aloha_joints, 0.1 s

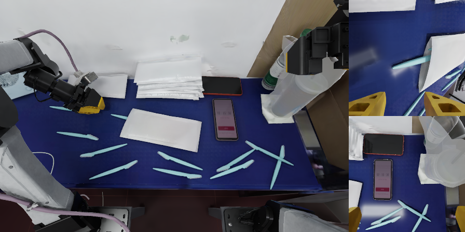R joints -12 78 98 -83 -6 -11, 283 -271 300, 47 1 -88, 2 -100 0, 94. L joints 22 124 90 -81 36 36, 330 257 54, -10 -67 -73, -7 -73 68, 36. Camera 52 -1 541, 45 1 -89, 0 -100 -1
[0.384, 2.165, 1.564, -1.410, 0.634, 0.636, 0.38, -0.202, 1.358, 1.708, -1.444, -0.098, -0.190, 1.00]

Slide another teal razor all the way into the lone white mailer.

[0.380, 2.184, 1.564, -1.389, 0.641, 0.642, 0.39, -0.202, 1.358, 1.708, -1.444, -0.098, -0.190, 1.00]
